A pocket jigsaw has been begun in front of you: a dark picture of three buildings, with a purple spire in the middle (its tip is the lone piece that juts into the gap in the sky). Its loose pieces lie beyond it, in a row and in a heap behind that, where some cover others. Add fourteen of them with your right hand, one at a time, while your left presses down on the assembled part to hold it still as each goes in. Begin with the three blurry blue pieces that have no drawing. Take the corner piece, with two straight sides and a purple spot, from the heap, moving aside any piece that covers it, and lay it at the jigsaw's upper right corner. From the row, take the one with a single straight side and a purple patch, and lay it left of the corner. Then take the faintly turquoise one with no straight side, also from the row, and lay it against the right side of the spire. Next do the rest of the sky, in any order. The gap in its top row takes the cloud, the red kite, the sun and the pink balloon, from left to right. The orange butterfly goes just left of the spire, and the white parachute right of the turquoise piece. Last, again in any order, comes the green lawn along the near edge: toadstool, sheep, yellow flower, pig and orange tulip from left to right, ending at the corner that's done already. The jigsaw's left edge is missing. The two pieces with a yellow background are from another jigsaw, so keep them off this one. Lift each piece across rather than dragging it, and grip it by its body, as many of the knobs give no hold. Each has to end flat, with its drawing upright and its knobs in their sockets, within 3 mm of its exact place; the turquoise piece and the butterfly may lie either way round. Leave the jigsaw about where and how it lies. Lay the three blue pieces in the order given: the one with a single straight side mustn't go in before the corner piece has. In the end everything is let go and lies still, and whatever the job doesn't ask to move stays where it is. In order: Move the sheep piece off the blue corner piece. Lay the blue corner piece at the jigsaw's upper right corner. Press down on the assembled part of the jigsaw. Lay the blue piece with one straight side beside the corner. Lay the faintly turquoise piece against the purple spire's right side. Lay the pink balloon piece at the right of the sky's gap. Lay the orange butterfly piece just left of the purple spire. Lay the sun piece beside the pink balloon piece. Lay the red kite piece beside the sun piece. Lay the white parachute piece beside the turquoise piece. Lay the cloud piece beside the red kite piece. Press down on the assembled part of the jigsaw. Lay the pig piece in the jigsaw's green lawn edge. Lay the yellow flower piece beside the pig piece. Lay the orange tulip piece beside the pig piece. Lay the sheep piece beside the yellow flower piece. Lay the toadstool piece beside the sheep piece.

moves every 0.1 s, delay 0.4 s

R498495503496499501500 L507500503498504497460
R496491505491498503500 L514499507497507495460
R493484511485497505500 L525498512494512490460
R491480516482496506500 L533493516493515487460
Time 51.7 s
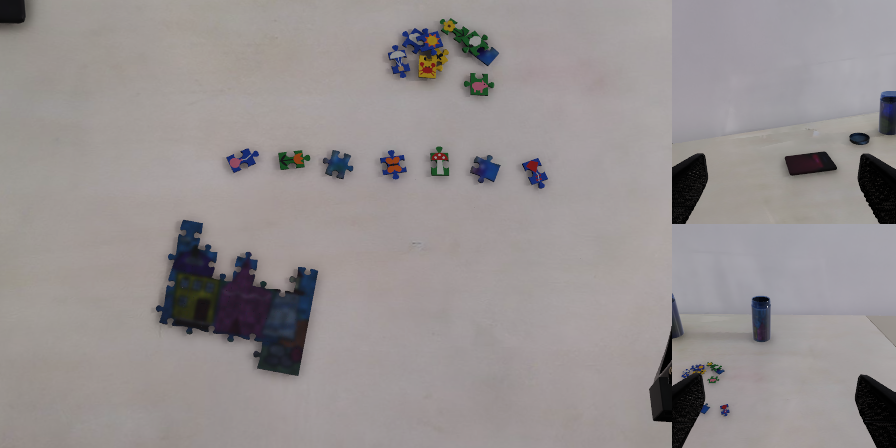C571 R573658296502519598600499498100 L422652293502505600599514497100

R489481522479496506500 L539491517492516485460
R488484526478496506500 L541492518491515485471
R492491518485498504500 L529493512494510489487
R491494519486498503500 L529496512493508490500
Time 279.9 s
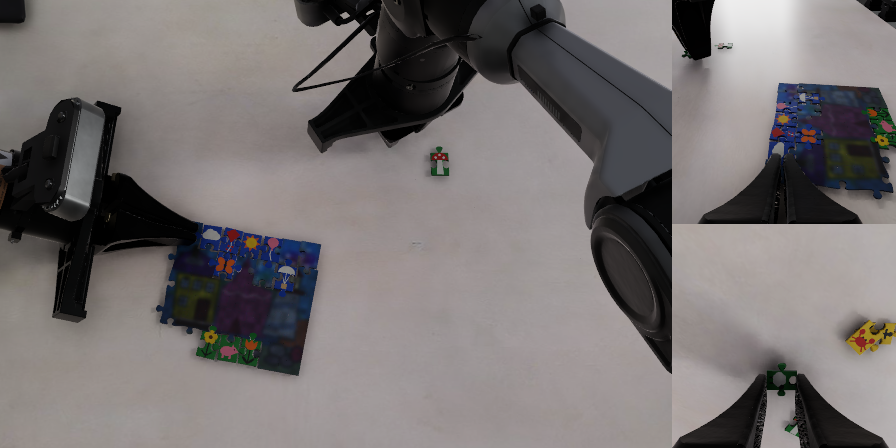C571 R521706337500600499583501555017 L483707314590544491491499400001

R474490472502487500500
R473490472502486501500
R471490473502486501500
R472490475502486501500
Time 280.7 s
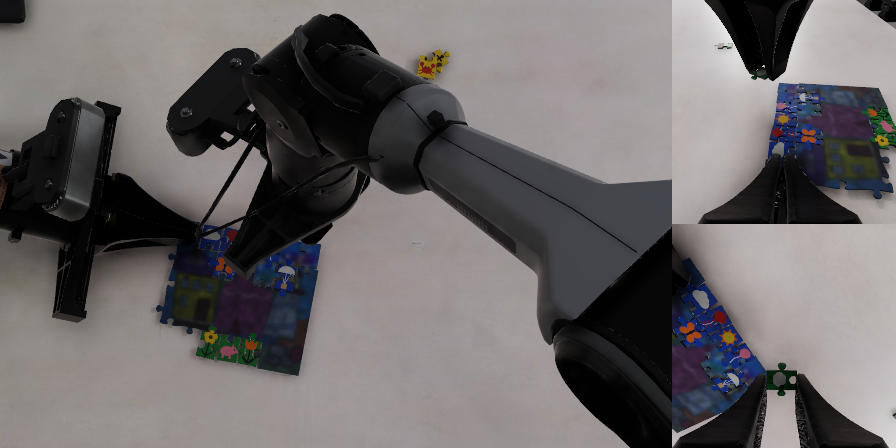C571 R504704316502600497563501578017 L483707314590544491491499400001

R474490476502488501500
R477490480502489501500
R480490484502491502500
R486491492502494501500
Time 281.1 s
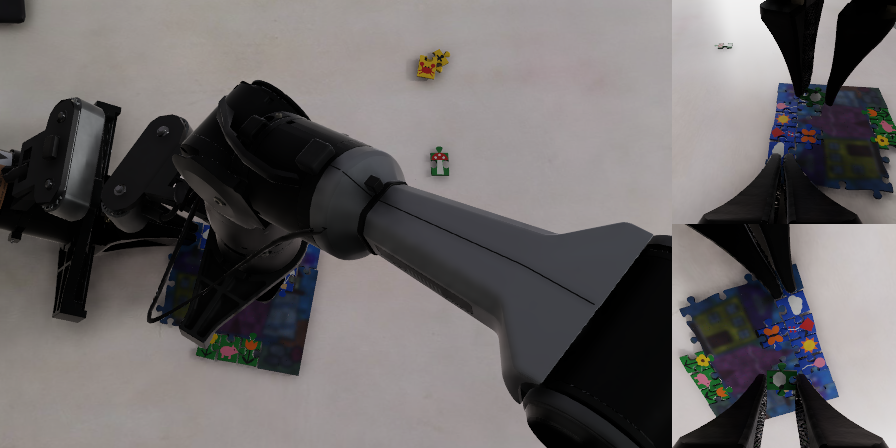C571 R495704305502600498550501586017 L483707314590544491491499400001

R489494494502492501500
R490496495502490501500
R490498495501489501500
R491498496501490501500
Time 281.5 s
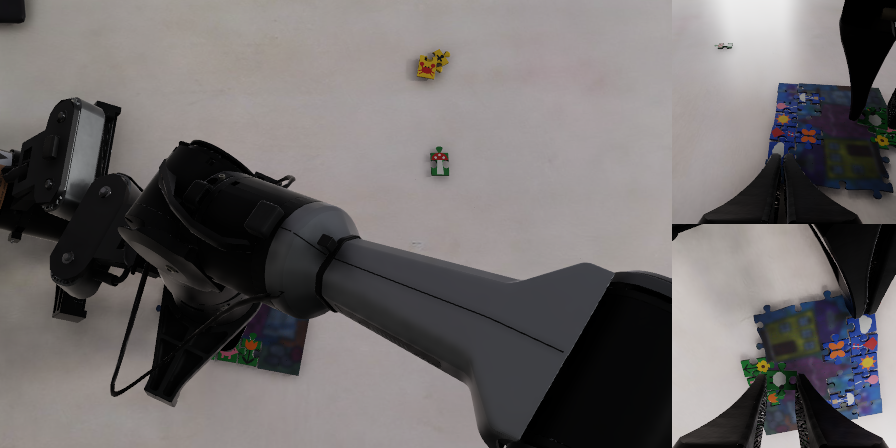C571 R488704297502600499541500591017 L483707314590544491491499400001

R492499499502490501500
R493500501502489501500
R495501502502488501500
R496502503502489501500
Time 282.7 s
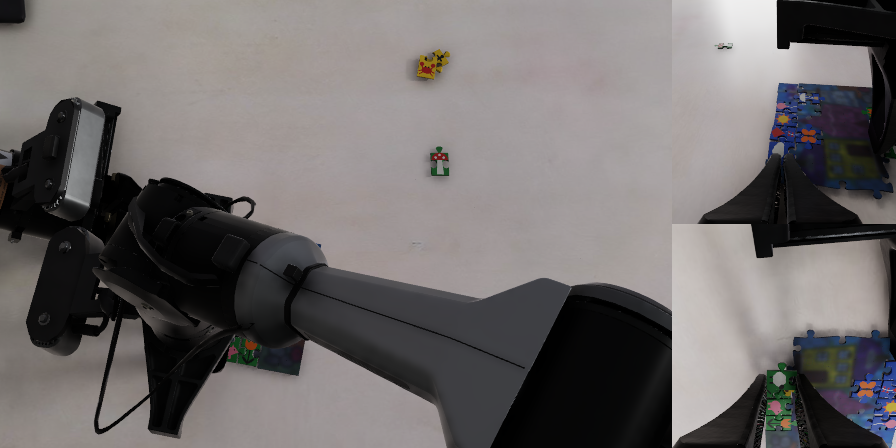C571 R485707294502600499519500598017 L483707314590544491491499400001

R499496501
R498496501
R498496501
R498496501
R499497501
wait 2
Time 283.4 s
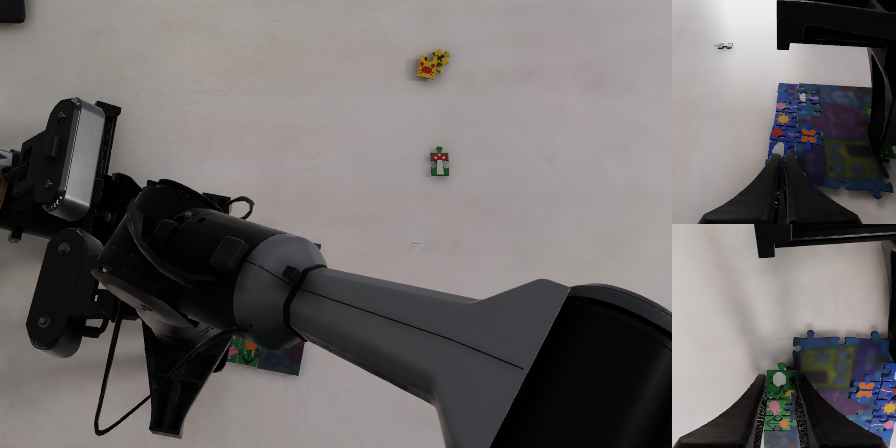C571 R485707295502600500518500598017 L483707314590544491491499400001

hold
hold
R501501499
R500502499
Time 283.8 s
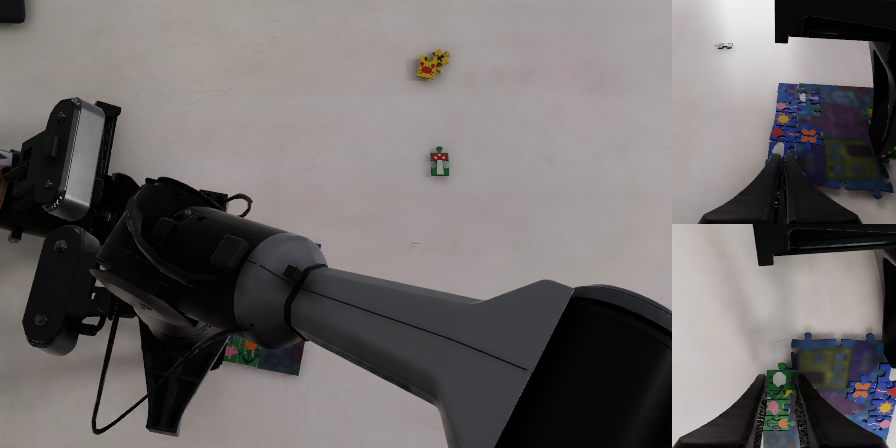C571 R484706295501600501517499598017 L483707314590544491491499400001

R500503498
R500504498
R500505498
R500506497
R501507497
R502507497
R502507498
R502507498
R502507498
R502507498
R501506499
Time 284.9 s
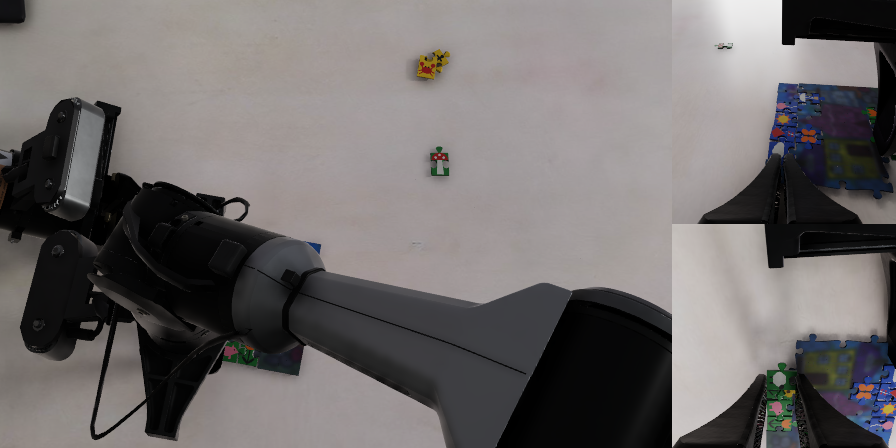C571 R484707294501600500517499599017 L483707314590544491491499400001

R501505499
R500503500
R500502500
hold
hold
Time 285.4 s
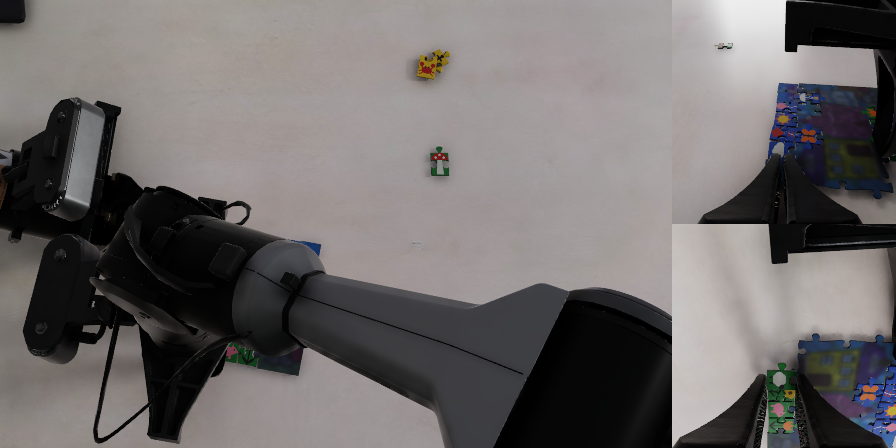C571 R484708294501600500517499599017 L483707314590544491491499400001

hold
hold
hold
R498499501
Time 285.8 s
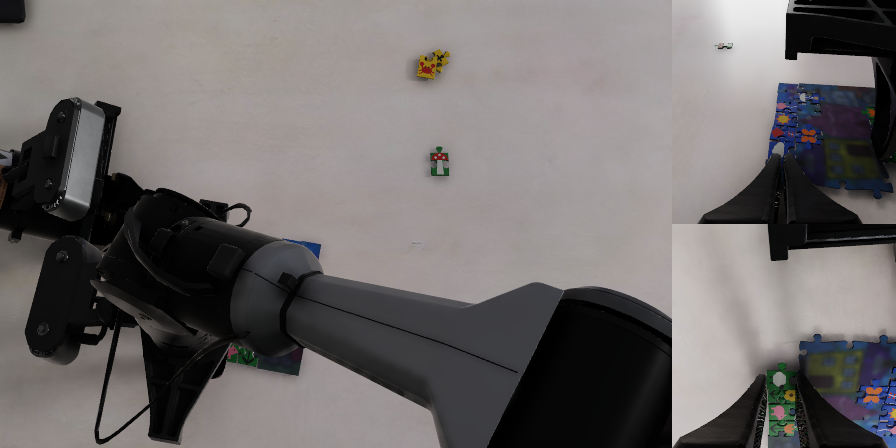C571 R484708294502600500517500599017 L483707314590544491491499400001

R498499501
R498499501
R498499501
R498499501
R499499501
hold
hold
hold
R500499500
R500498500
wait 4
R500499500500501501514
R500499500500501500505
hold
hold
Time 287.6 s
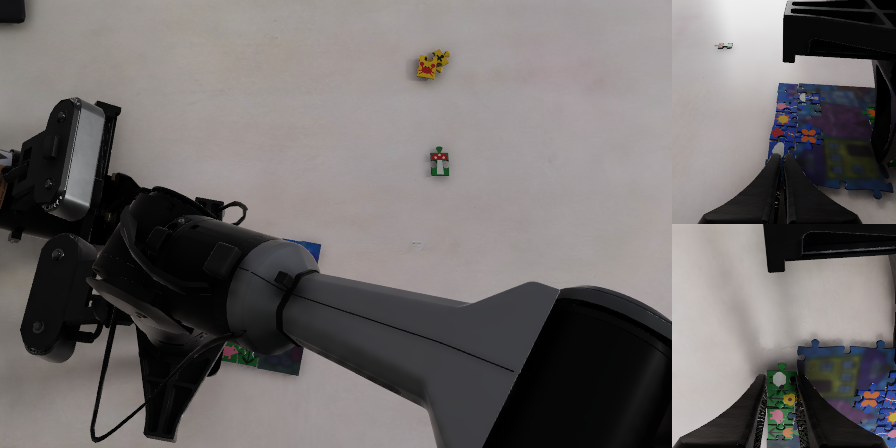C571 R484708294501600500517499599017 L483707314590544491491499400001

hold
hold
hold
R500497500
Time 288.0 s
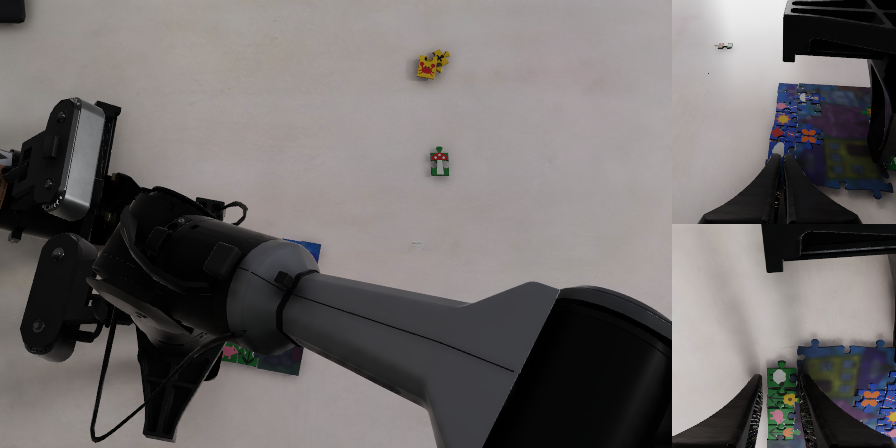C571 R484708294501600500518499598023 L483707314590544491491499400001

R500494500
R500489500
R500484500
R504481503500508501500
R509480507500516501500
R521484515500521501500
R531489522500524500500
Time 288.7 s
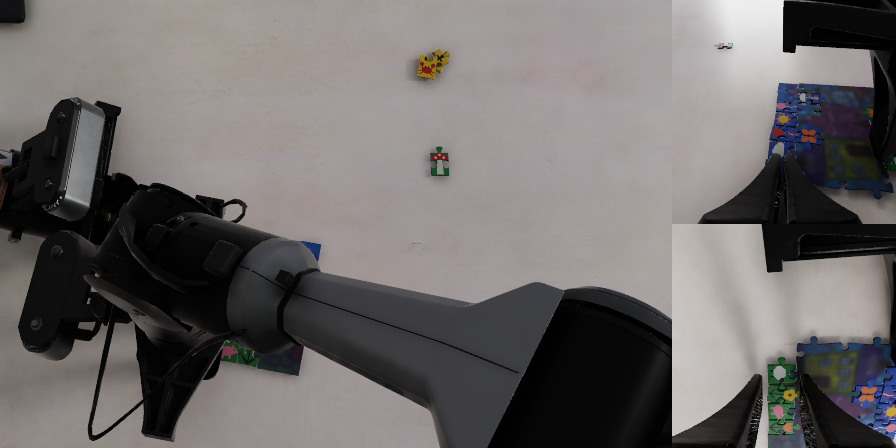C571 R484707294502600500518499598023 L483707314590544491491499400001

R526495516499517500500
R529501516499517499506
R532503518499518499506
R526503514499515500500
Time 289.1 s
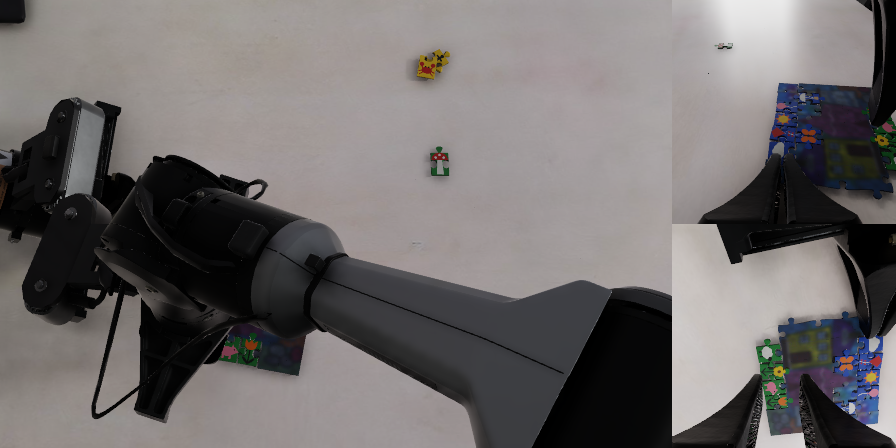C571 R486700297500600501534499594023 L483707314590544491491499400001

R528503517499516500500
R530504520500519501500
R523503516500515501500
R525503517500517501500
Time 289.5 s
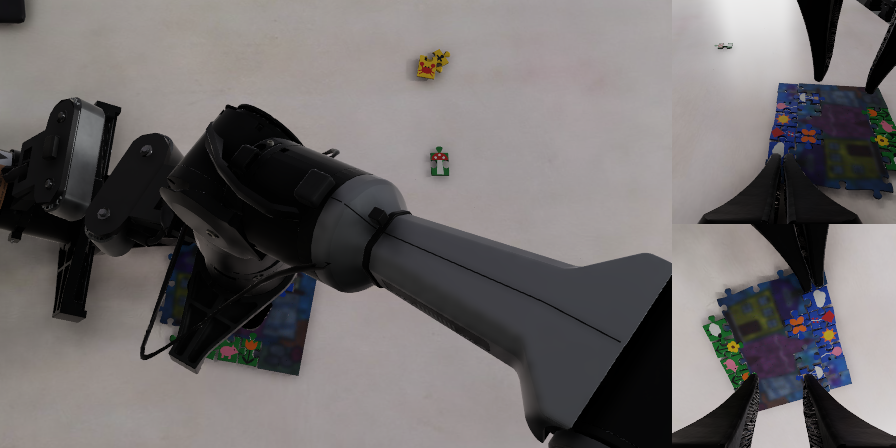C571 R495699303501600500552499586028 L483707314590544491491499400001

R528503519500519501500
R522503515500515501500
R525503517500516501500
R529504519500518501500
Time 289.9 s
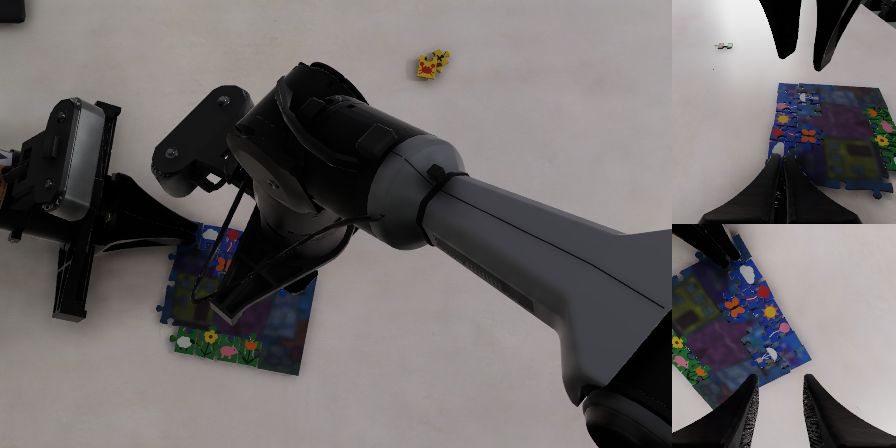C571 R504700309502600499566499575028 L483707314590544491491499400001

R523503515500515501500
R525503517500517501493
R528504519500519502493
R523504515500515502500
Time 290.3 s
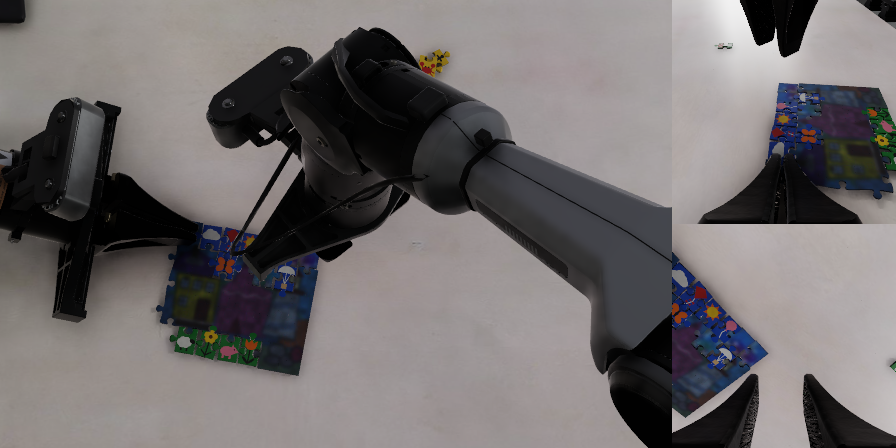C571 R512700315502600499578499562028 L483707314590544491491499400001

R522504514500515501500
R520505512500514501500
R520505513500514501500
R516506510499511501500
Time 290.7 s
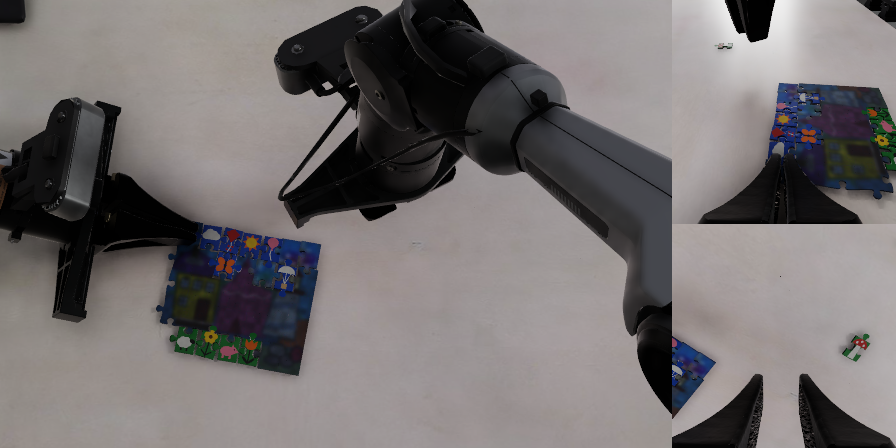C571 R520701322501600499589499546022 L483707314590544491491499400001

R513509508499513501500
R509510507499514501500
R508510507500515501500
R505509506500512501500
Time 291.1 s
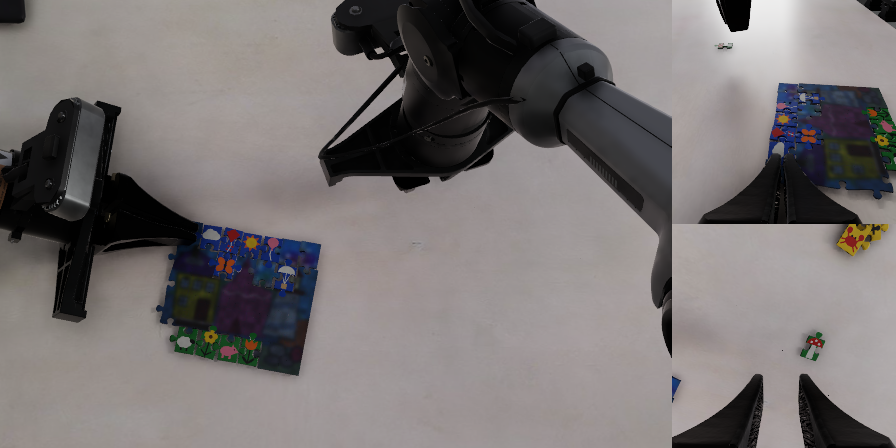C571 R526701326501600500595499533022 L483707314590544491491499400001

R503510504500511501500
R501512502499512501500
R500513502499513501500
R501513501499513501500
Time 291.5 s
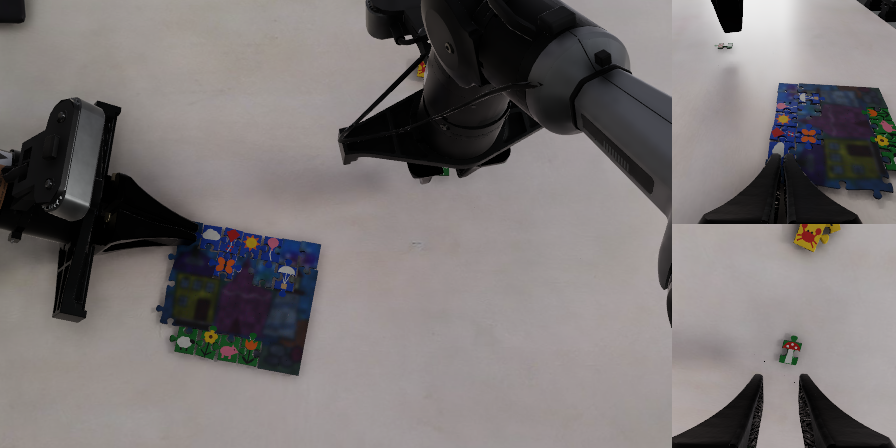C571 R530702328501600499598499519022 L483707314590544491491499400001

R501510501500509501500
R501508501500505501500
R501507500
R502507498
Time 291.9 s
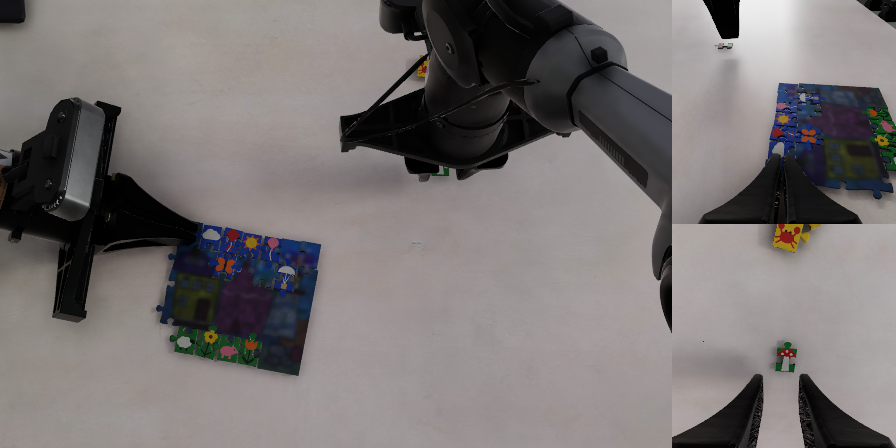C571 R530704328501600499600499507022 L483707314590544491491499400001

R502507498
R502507498
R501505498
R501503499
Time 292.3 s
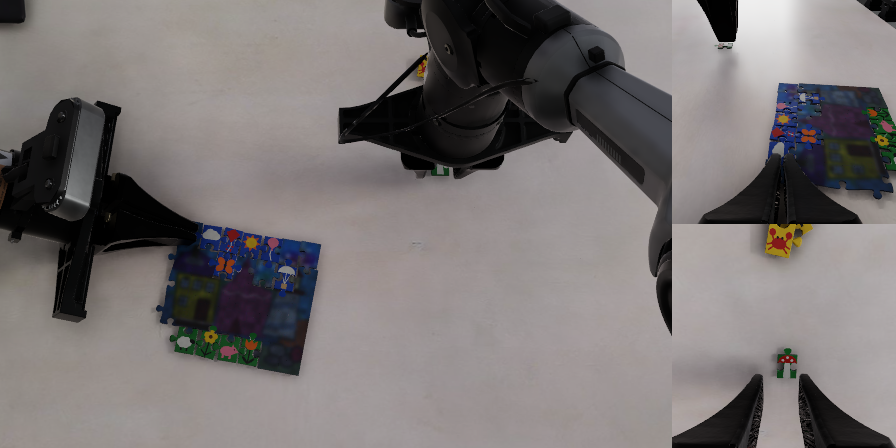C571 R530705329500600500600500502022 L483707314590544491491499400001

hold
hold
hold
hold
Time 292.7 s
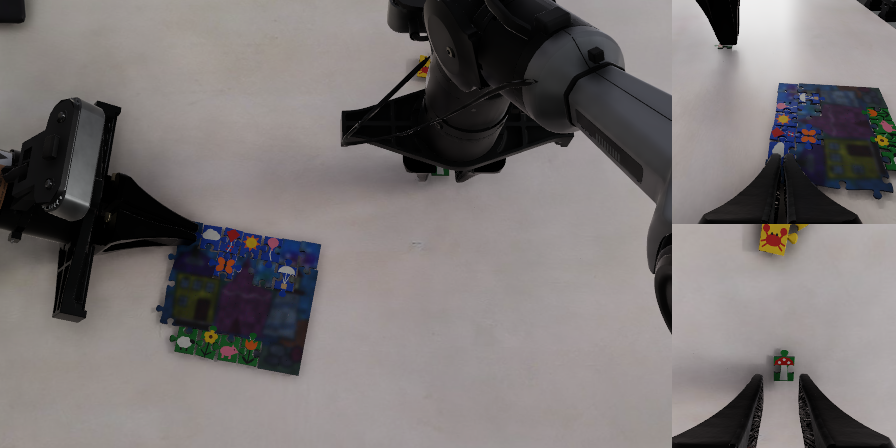C571 R530706329500600499600500502022 L483707314590544491491499400001

R500502500
R501504501
R501507501
R501509501
R501506500
R500503500
hold
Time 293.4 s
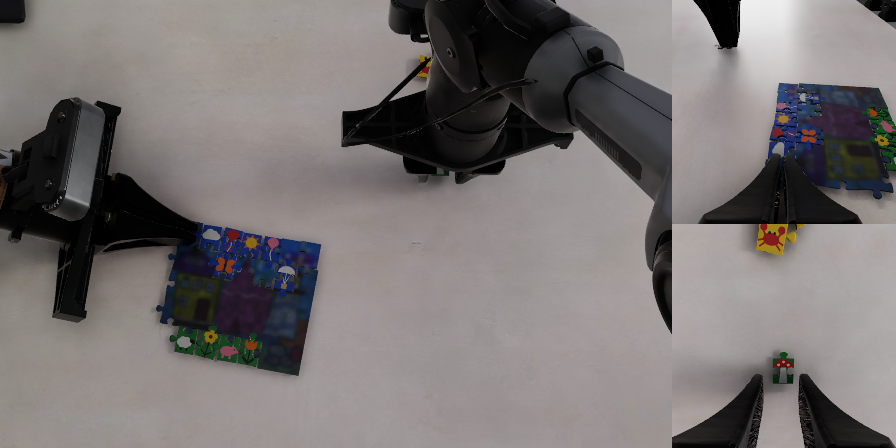C571 R530707329500600499600500501022 L483707314590544491491499400001

hold
hold
hold
hold
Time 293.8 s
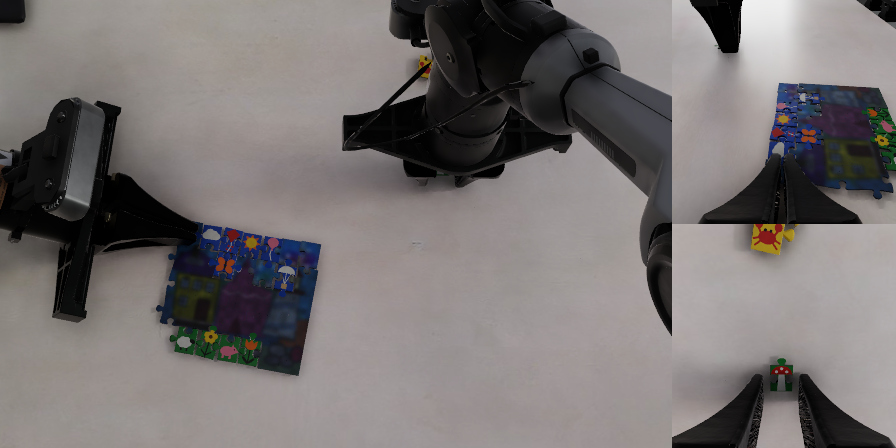C571 R531709329500600499600500501022 L483707314590544491491499400001

hold
hold
hold
R500501500500500500487
R500501500500500500487
R500501500500500500494
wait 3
R500498499500500500506
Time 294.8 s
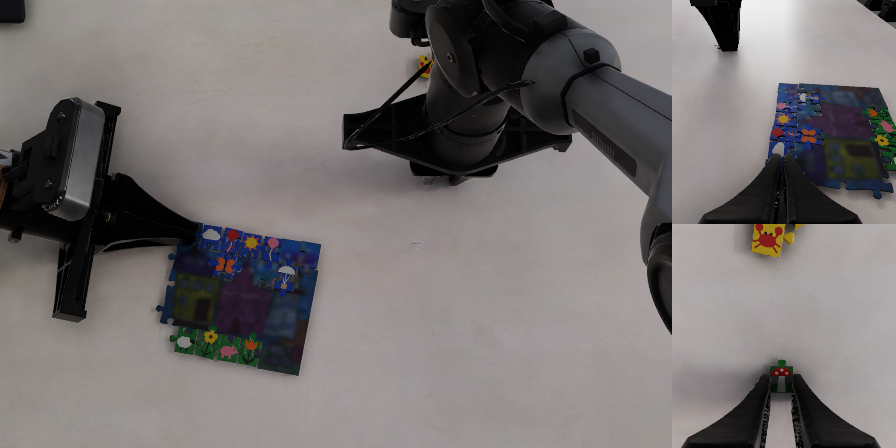C571 R531709329500600499600500501012 L483707314590544491491499400001

R500495499
R500490499
R500484499
R494479495500501500500
R486474492500503500500
R475476486500503500500
R465479481501503500500
R462481479
R461485479501503501500
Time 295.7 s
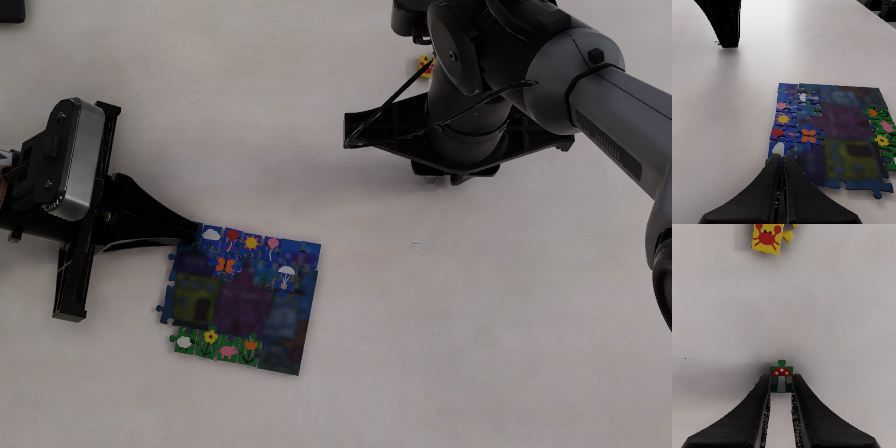C571 R530707329500600499600500500012 L483707314590544491491499400001

R461487479501503501500
R462488479501504501500
R461489479501503500500
R461490478501503500500
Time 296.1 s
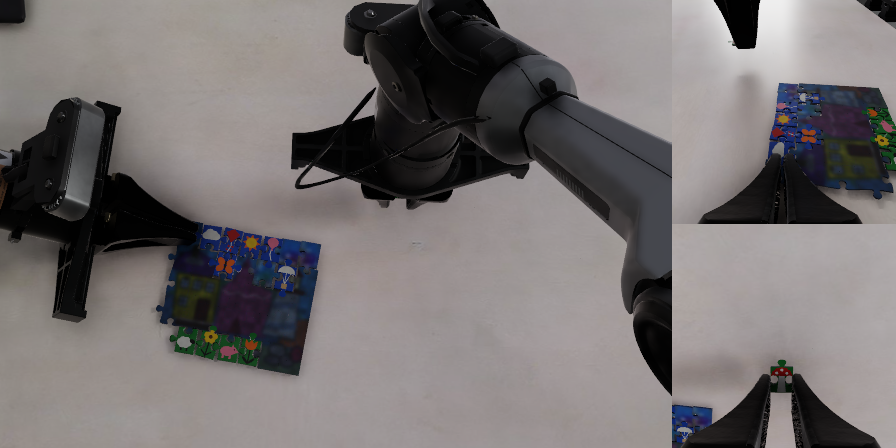C571 R520704321501600499600499497012 L483707314590544491491499400001

R461492478501503500500
R463494477500503500500
R463494477500503499500
R464494478500503499500
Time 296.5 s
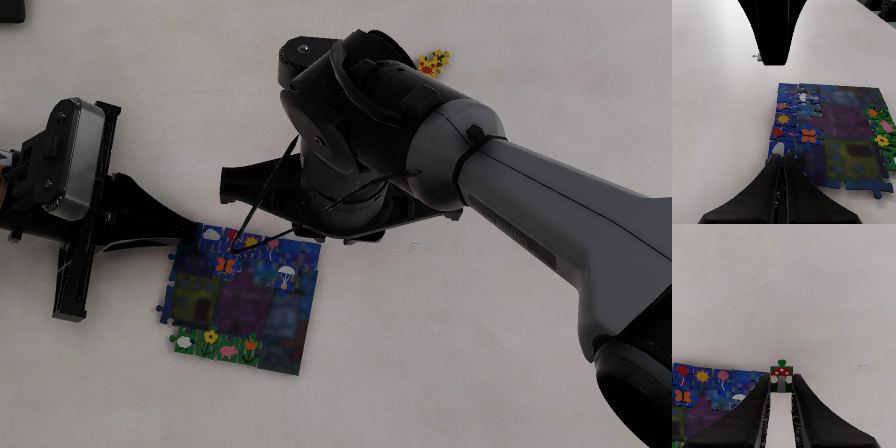C571 R508703314500600499600500494012 L483707314590544491491499400001

R464494477500503499500
R467494479500503499500
R471494482
R476494485
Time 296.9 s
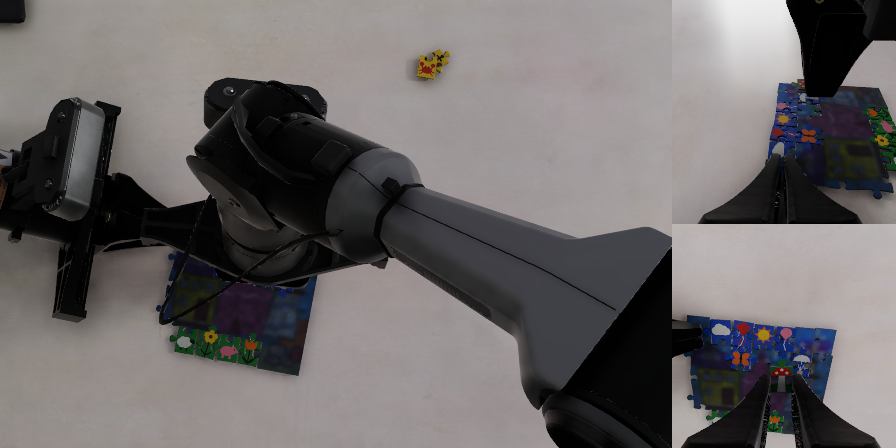C571 R495703306499600500600500491012 L483707314590544491491499400001

R485494491
R489496493501502499500
R490498494
R490498494501502499500
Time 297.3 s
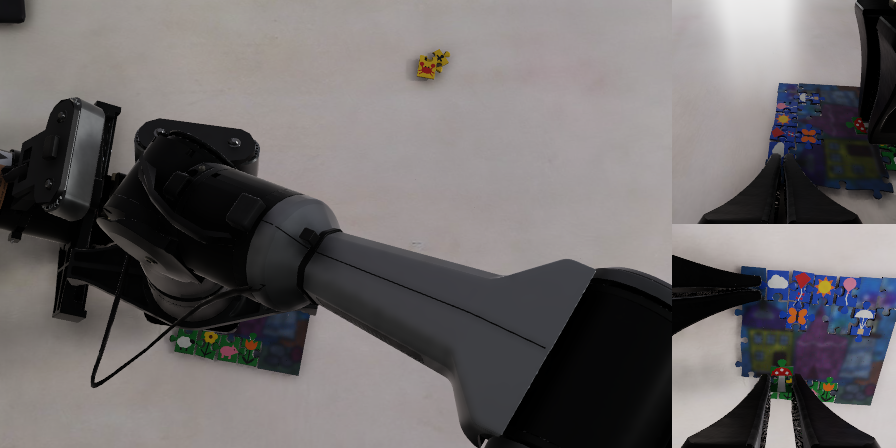C571 R484703298500600499599500488012 L483707314590544491491499400001

R491498495
R494496497
R496497499501501499500
R498499501
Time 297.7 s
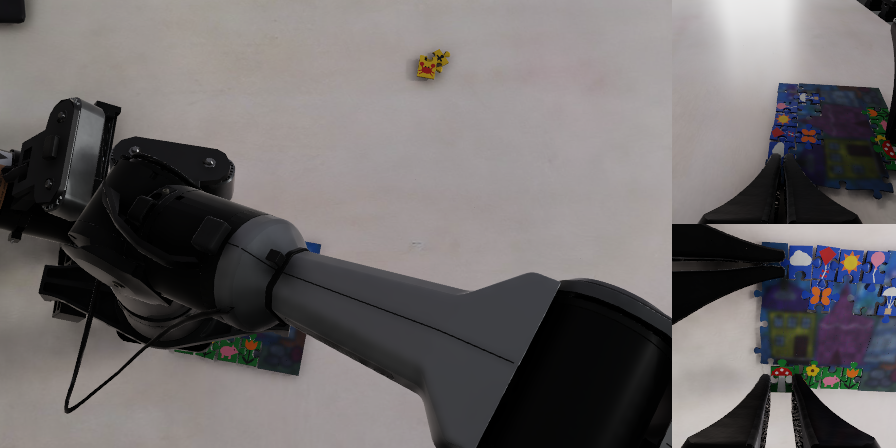C571 R481704296500600499599500486012 L483707314590544491491499400001

R499501502501502500500
R498502502
R499500502
R500498501
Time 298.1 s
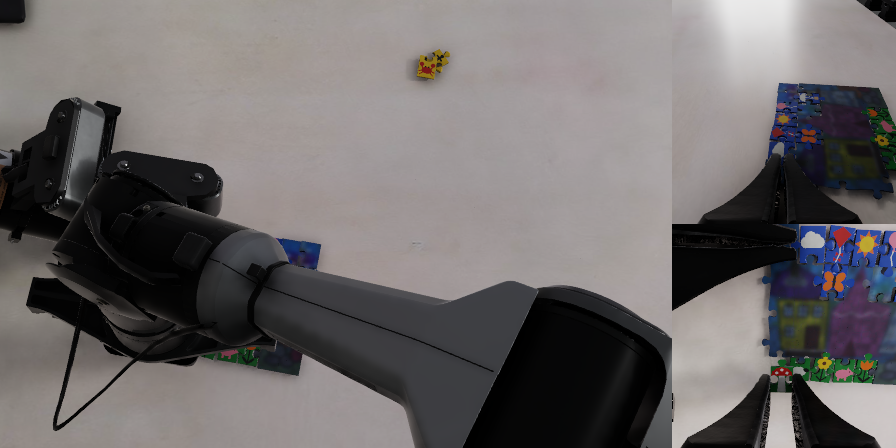C571 R479706294500600499599499484013 L483707314590544491491499400001

R500497501
R500496501
R500496501
R500496501
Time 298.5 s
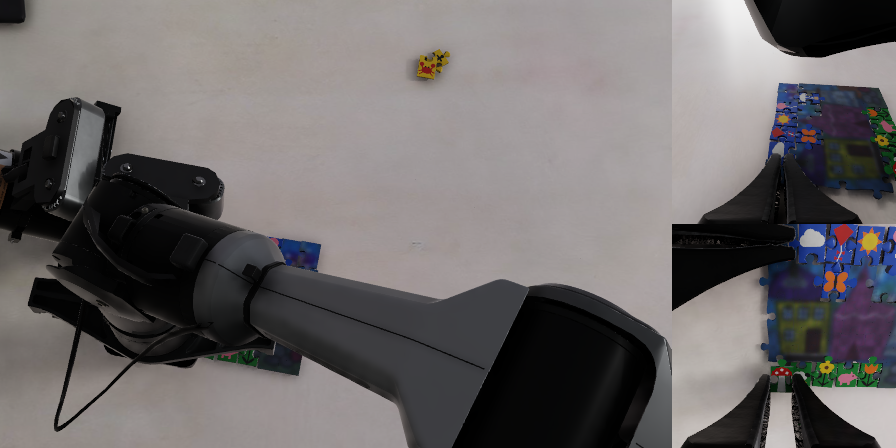C571 R479707294501600499598499483013 L483707314590544491491499400001

R500496501
R500496501
R499497501
R498497501
R498497500
R498497500
